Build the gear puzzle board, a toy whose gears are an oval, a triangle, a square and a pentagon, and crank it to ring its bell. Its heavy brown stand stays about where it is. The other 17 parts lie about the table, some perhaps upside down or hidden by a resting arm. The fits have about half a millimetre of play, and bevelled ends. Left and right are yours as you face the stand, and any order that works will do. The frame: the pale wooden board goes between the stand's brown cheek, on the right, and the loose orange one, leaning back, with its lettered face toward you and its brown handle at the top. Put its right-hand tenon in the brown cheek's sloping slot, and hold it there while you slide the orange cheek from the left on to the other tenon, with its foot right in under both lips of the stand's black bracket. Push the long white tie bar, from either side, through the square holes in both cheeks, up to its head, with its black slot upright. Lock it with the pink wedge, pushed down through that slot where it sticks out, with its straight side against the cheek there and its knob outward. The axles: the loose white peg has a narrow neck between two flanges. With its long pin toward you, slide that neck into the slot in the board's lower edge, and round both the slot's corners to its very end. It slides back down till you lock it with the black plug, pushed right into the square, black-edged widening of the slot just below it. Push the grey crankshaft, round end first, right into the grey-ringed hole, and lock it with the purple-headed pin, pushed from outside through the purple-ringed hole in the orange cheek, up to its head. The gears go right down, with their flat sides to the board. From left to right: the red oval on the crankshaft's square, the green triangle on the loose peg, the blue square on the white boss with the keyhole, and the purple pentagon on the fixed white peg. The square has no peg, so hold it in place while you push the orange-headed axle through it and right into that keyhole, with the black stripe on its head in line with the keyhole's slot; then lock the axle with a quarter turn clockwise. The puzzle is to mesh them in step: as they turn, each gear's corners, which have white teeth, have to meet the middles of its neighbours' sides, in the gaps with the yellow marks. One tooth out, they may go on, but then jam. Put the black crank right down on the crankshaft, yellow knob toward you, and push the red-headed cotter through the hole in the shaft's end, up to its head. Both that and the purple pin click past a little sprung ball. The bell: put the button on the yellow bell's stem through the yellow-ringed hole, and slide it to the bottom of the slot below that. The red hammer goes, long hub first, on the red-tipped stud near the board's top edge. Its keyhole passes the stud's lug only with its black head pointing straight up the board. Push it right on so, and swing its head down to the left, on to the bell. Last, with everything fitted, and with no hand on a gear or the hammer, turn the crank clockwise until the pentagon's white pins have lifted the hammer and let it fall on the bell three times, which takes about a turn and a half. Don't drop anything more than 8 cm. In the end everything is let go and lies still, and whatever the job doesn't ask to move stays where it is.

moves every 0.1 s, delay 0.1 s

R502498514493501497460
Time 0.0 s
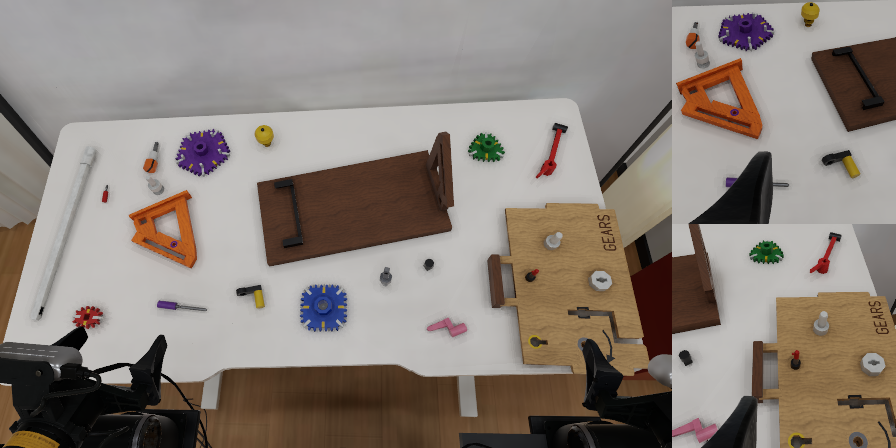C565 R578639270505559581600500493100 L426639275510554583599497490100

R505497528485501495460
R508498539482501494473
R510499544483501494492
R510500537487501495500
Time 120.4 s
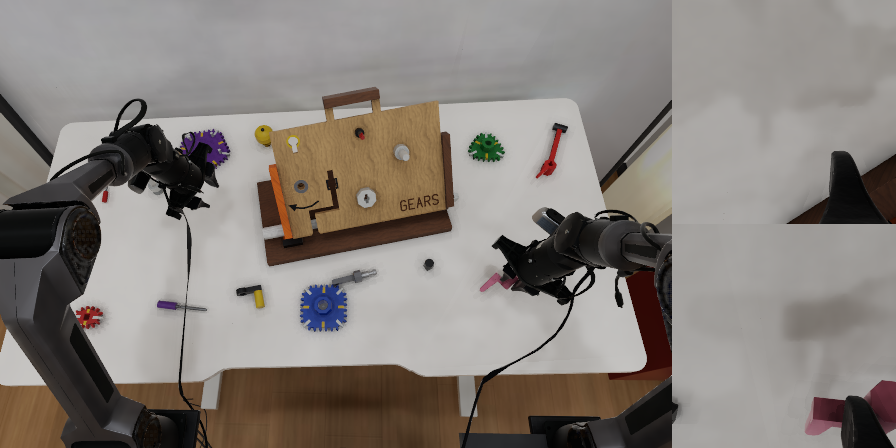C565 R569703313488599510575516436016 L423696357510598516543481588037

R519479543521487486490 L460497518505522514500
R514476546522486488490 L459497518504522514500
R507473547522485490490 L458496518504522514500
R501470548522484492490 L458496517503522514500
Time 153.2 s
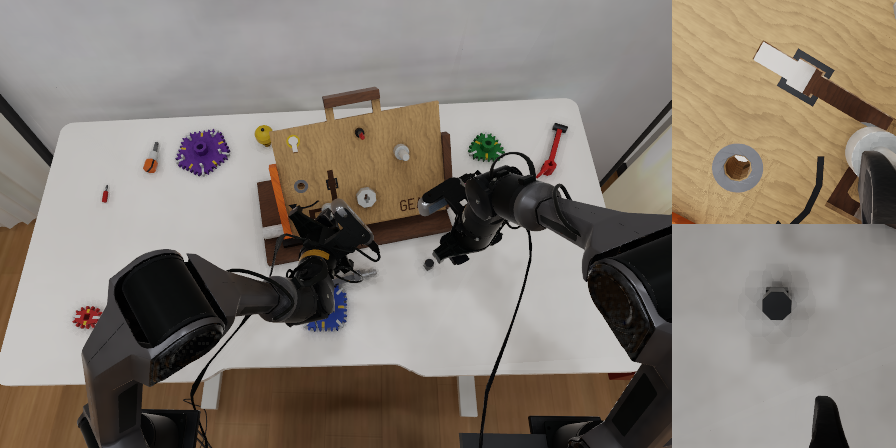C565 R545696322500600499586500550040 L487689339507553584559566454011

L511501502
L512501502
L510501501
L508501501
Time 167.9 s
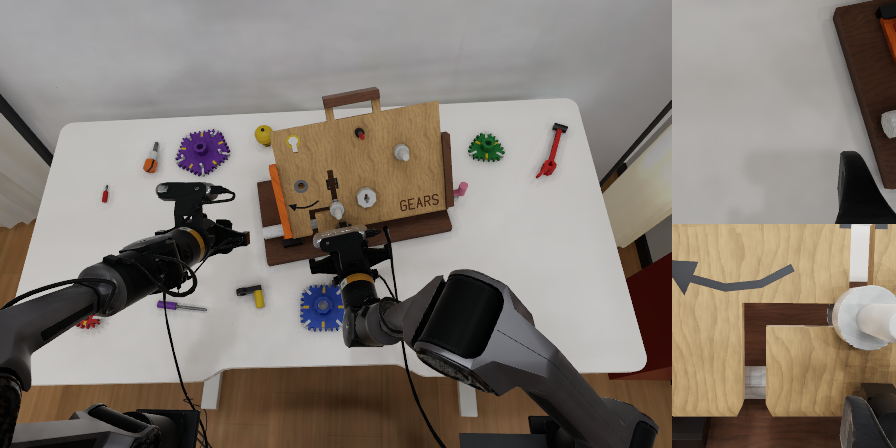C565 R492698336484544588598500518016 L440678329503582557600500496029

R496496500
R497497500
hold
hold
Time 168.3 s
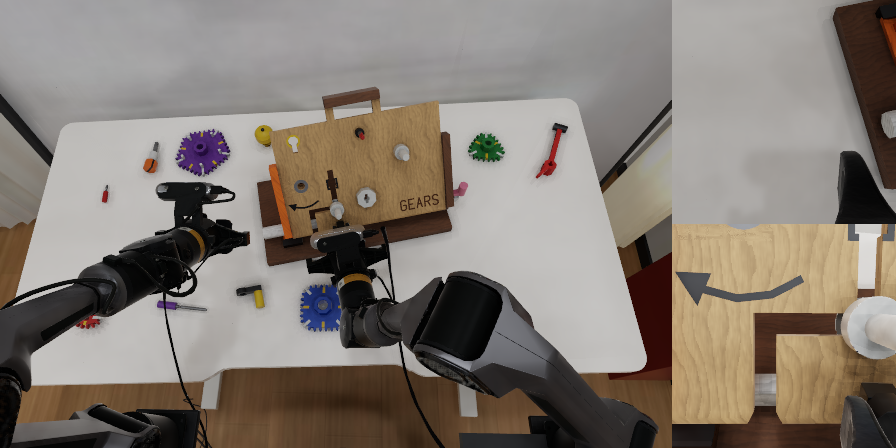C565 R491697336483543589598500518016 L440678329503582557600500496029

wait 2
R500498502
R500497503
R500496504
R500495505500500501490
R499493506
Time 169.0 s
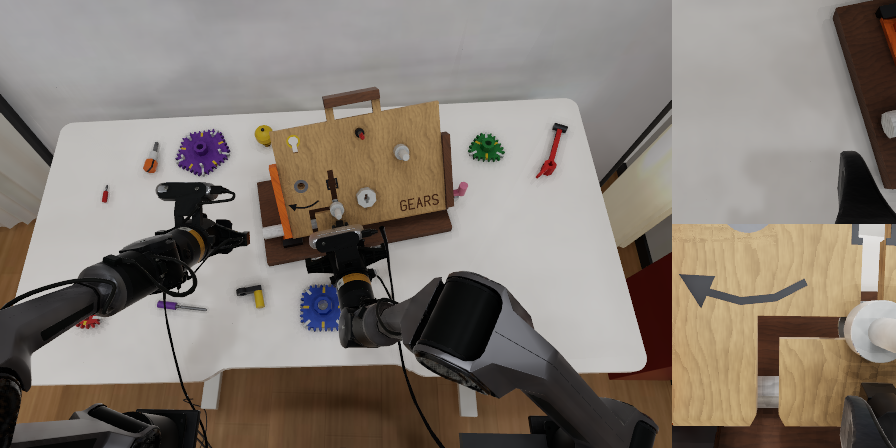C565 R490697336483543589598499519016 L440678329503582557600500496029

R499491507
R499491507
R499490508
R499490508
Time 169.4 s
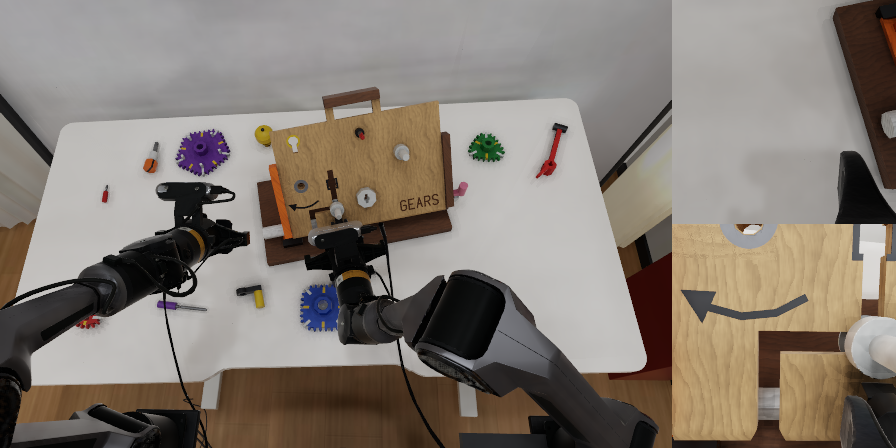C565 R490695338483542589598499519016 L440678329503582557600500496029

R499490507
R499490507
R499489508
R500490508
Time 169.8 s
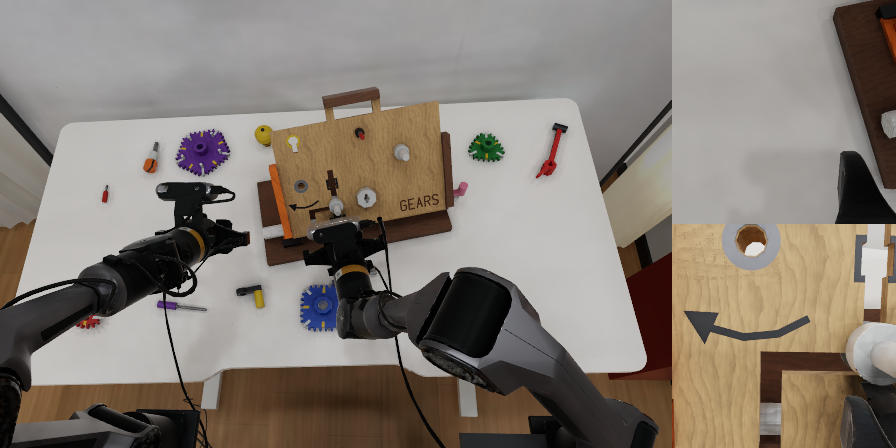C565 R490693339483543589598499519016 L440678329503582557600500496029

R500490508
R500489508
R500490507
R499489507
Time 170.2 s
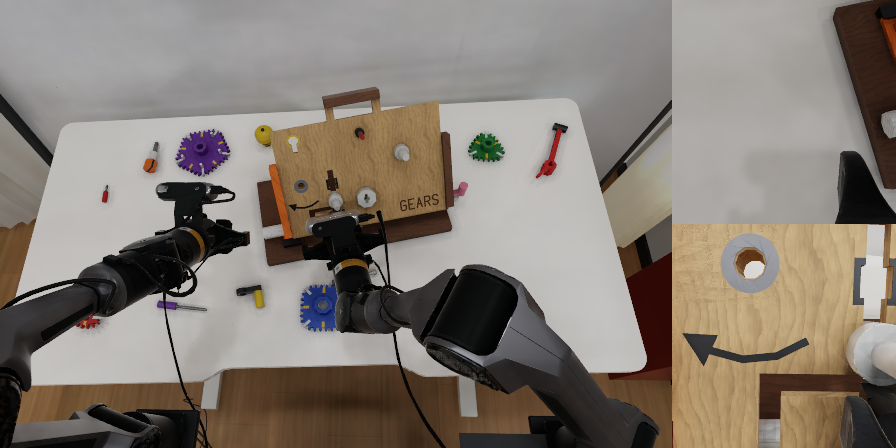C565 R489691341483543589598499519016 L440678329503582557600500496029

R499489508
R500490508
R500489508
R500489508
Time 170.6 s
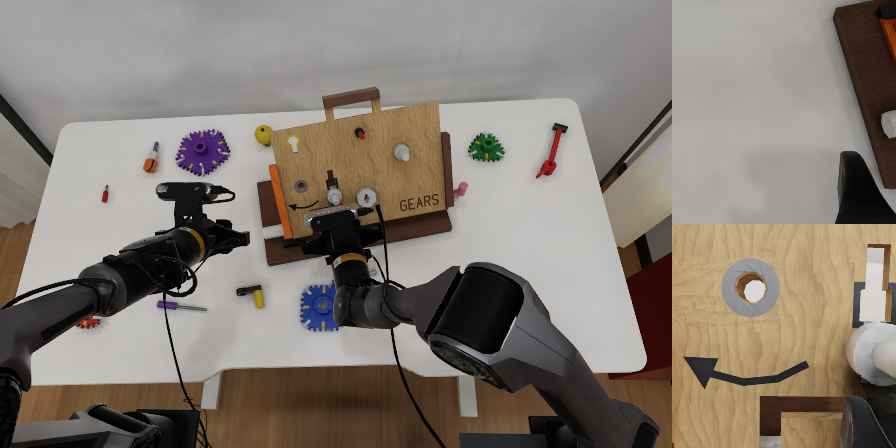C565 R489689343483543589598499519016 L440678329503582557600500496029

R499489507
R499489507
R499489508
R500489508
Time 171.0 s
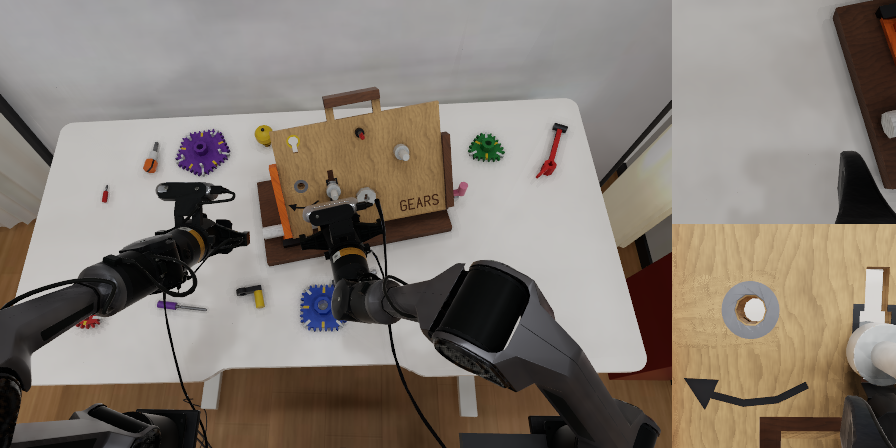C565 R489687344483543589598499519016 L440678329503582557600500496029

R500489508
R500488508
R499489507
R499489507
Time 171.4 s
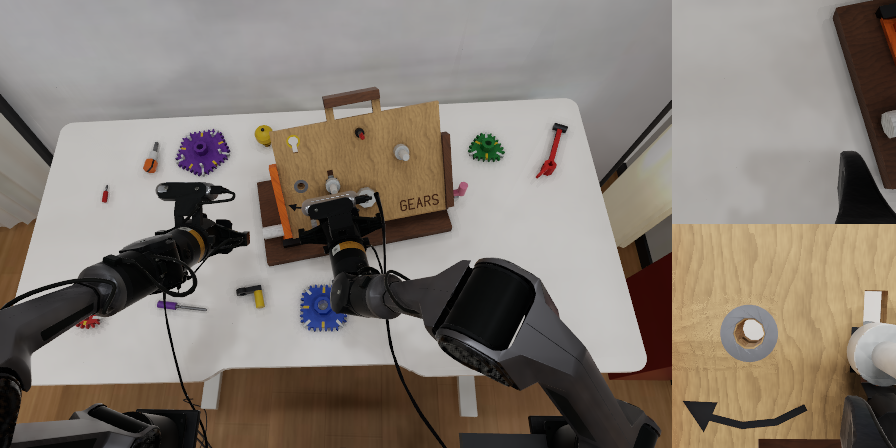C565 R488685346483543589598499519016 L440678329503582557600500496029

R499489507
R500489507
R500491506
R500492505
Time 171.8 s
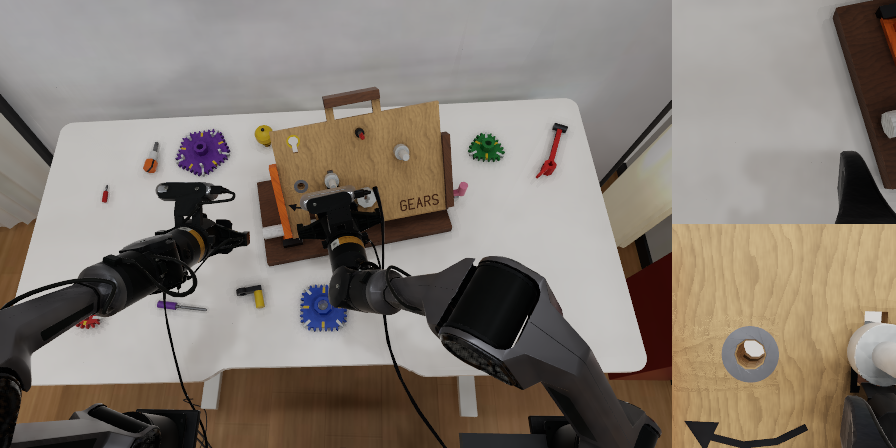C565 R488684347483543589598499519016 L440678329503582557600500496029

R500494503
R500494503
R501494503
R501494503
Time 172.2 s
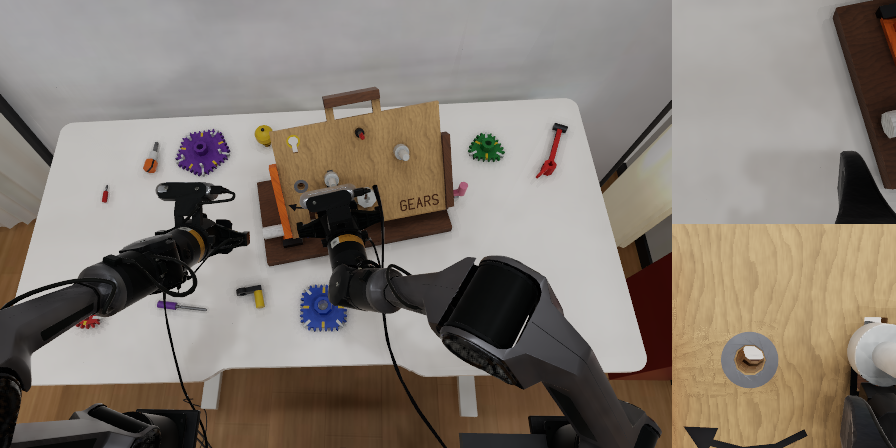C565 R488684348483543589598499519016 L440678329503582557600500496029

R500495502
R500497501
hold
hold
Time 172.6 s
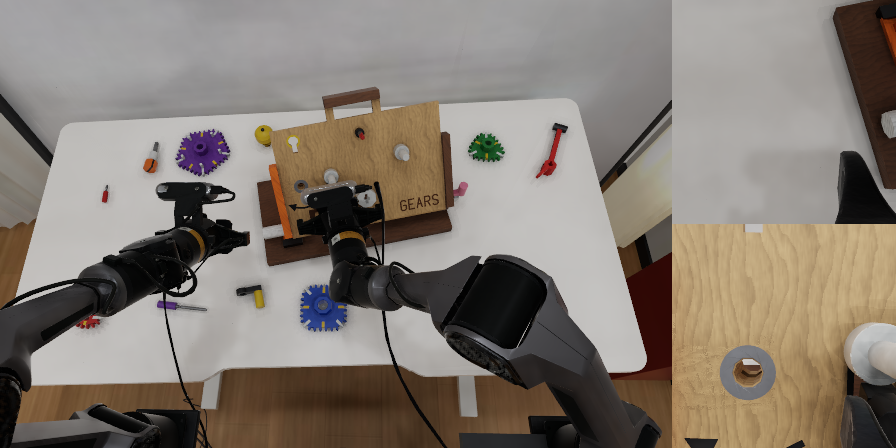C565 R488682348483543589598501519016 L440678329503582557600500496029

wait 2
R500500501
R501500502501500500490
R500501503
R499502503
R499503503
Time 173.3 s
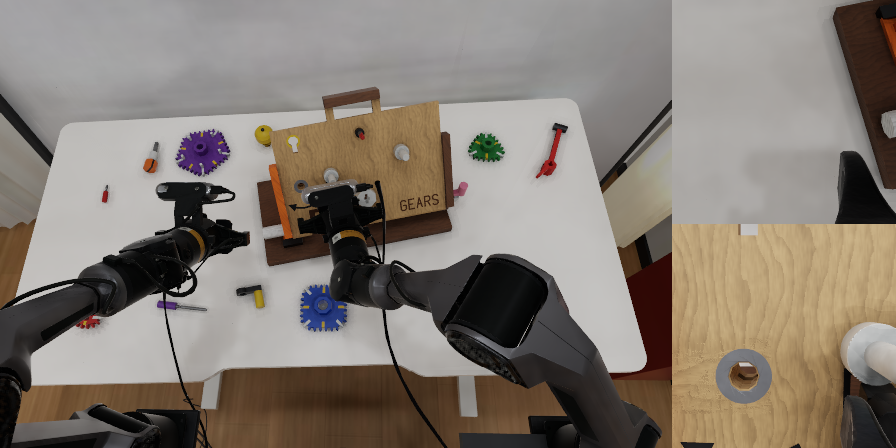C565 R489682349483543589598501518016 L440678329503582557600500496029

R499504503
R499505502
R499505503499500499490
R499504502497500499490
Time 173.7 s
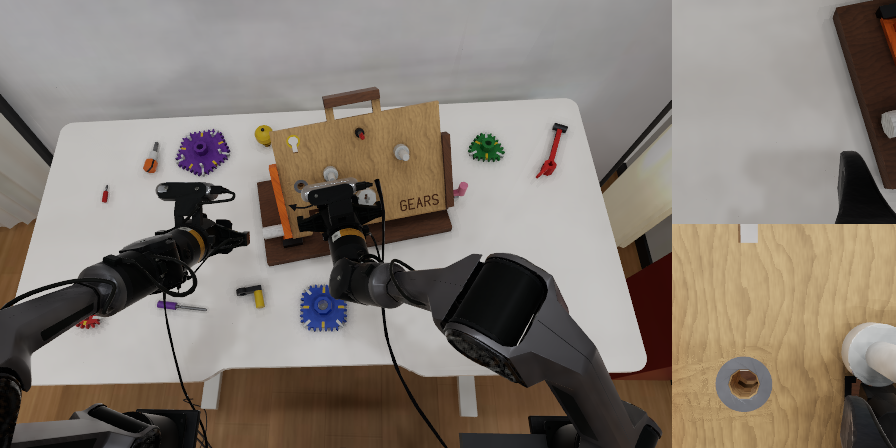C565 R488682349483543589598501519016 L440678329503582557600500496029

R500504502496500498490
R501503502493500498490
R501502501491500498490
R500501500489500498490
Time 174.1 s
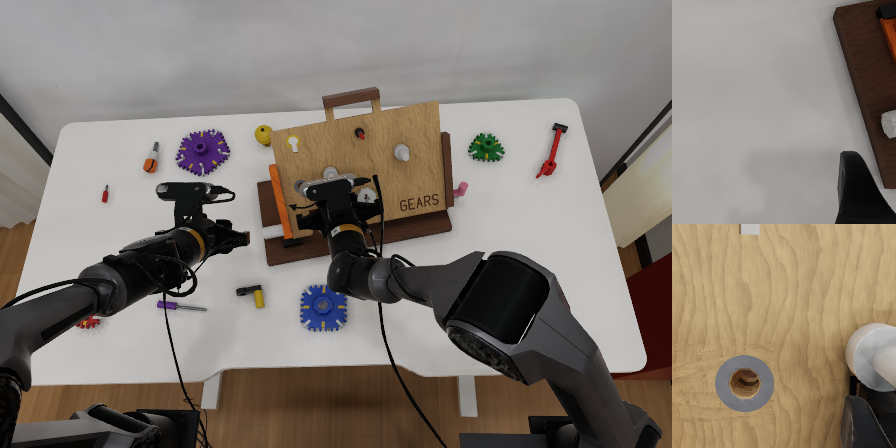C565 R488683350483549586598501519016 L440678329503582557600500496029

R500501501488500497490
R500501501488500497490
R500501501489499497490
R499502502491499498490
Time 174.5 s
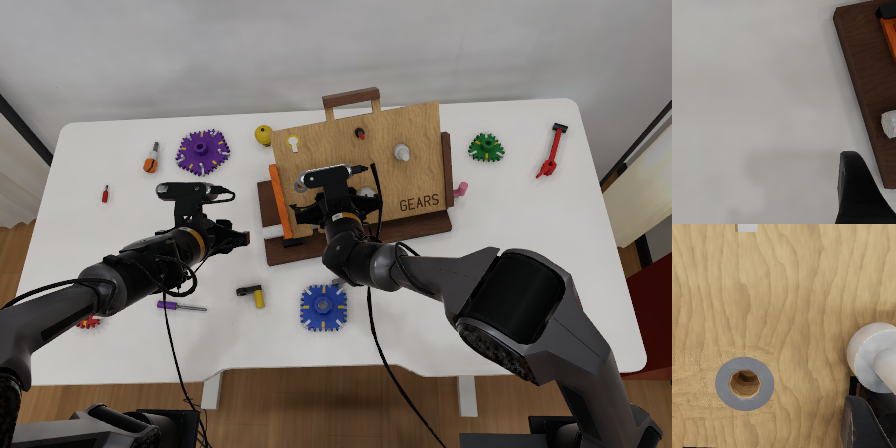C565 R488682350485560579598501518016 L440678329503582557600500496029

R499503503493499499490
R499504504496500499490
R500504504
R499504505
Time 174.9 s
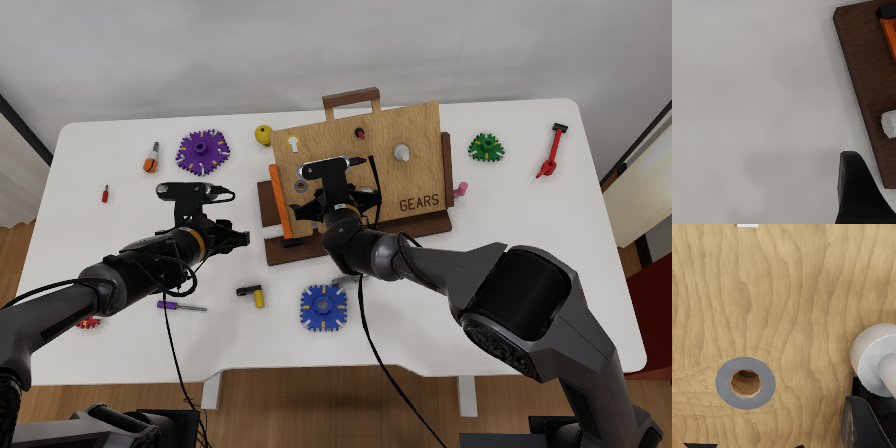C565 R488683350485564575598501519016 L440678329503582557600500496029

R499505506
R499504506
R499504505
R499502503
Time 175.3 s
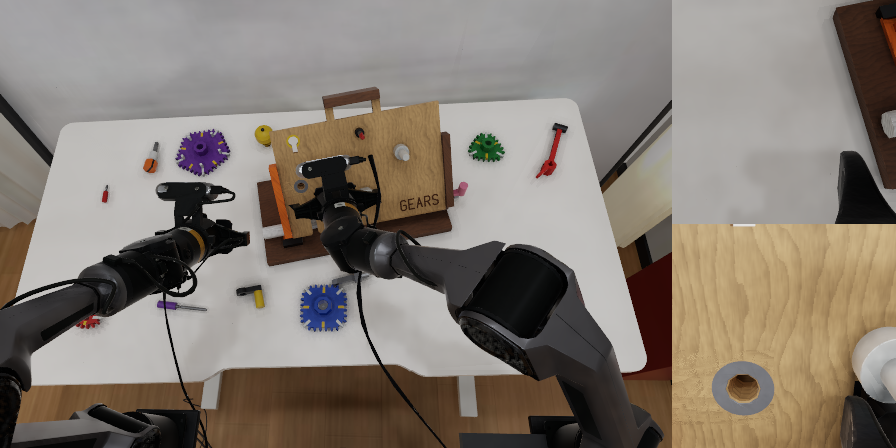C565 R488683351486565575598501518016 L440678329503582557600500496029

R499502503
R499502503
R499501503
R500501502
hold
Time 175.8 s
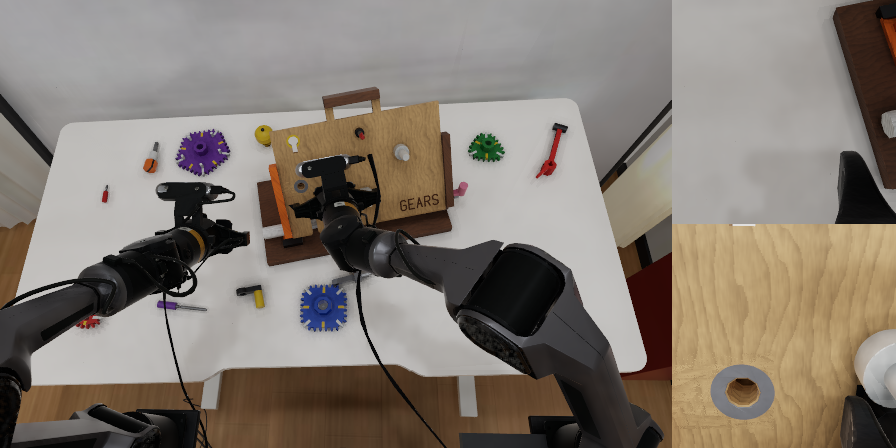C565 R488684352486565575598501518016 L440678329503582557600500496029

hold
R501503501
R503505502
R503505502
R504506502499500499490
R505507502
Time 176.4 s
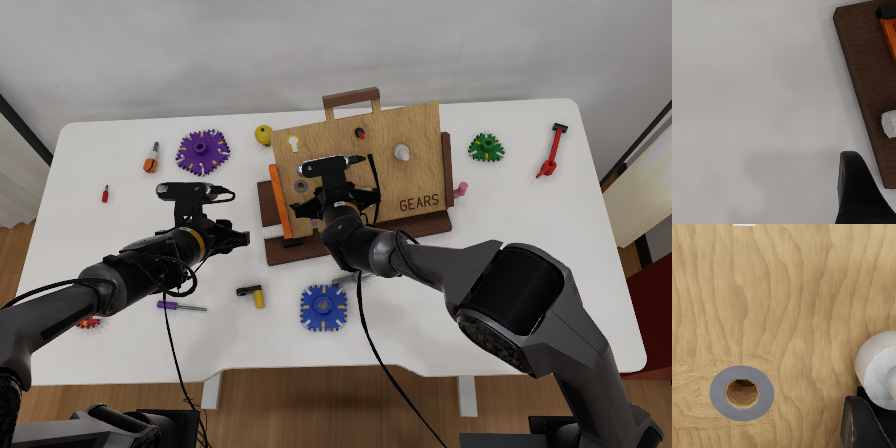C565 R488684352485564575598501518016 L440678329503582557600500496029

R505507502
R505507502
R505507502
R505507502
R505507502
R505507502
R505506502
R505506502
R502503501
R499499499500500500490
R499499499500499500514
R499499499500500500511
R499499499500500500508
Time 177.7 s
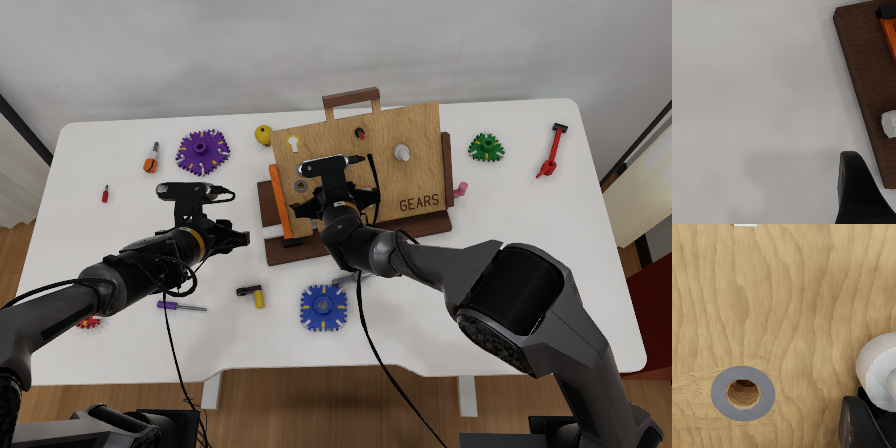C565 R487683352485564575598501519026 L440678329503582557600500496029

R500501498
R501502497
R501503497
R501503497
R501502497
R501502497
R501502498
R501502499
R501501499
R501501499
R502501499
hold
